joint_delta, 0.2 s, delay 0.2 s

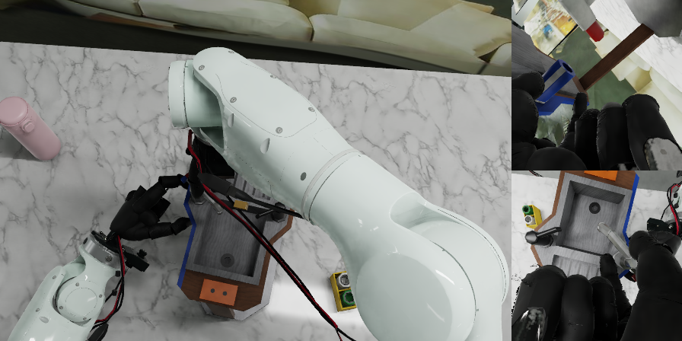R joints 32 -96 -40 -63 64 40 60, 416 63 330, -56 51 -65, -47 44 76, 33, tips 12 -128 189, 10 -168 187, -10 -138 116, 10 -132 107, 20 -121 92. L joints 98 -60 -74 -90 15 -32 7, 429 113 185, 4 -98 17, 100 4 0, 48, tips -13 126 195, -9 185 200, -10 135 108, 3 134 100, 19 124 92. Camera 168 -31 1122, 34 3 -94, 8 -100 0

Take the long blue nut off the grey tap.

R496501506488505509485499 L499487509488512516504499t500499500i500500500
